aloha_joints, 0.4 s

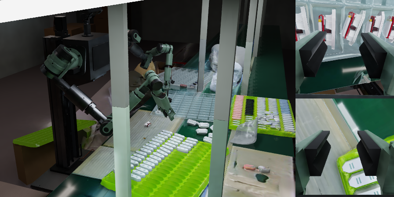R joints 140 -95 -89 -89 35 111 -21, 470 -42 119, 16 51 -84, 87 -48 -13, 31. L joints 83 48 -83 -124 -69 93 -55, 305 447 66, 3 -34 -94, 10 -94 34, 39. Camera 938 -1677 846, -32 88 -34, 94 34 0
[1.443, 0.831, -1.446, -2.159, -1.211, 1.617, -0.966, 0.52, 2.448, -1.650, -1.549, -1.547, 0.608, 1.938, -0.369, 0.42]

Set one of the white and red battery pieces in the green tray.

[1.443, 0.831, -1.446, -2.159, -1.211, 1.617, -0.966, 0.54, 2.517, -1.766, -1.665, -1.218, 0.729, 1.630, -0.651, 0.45]
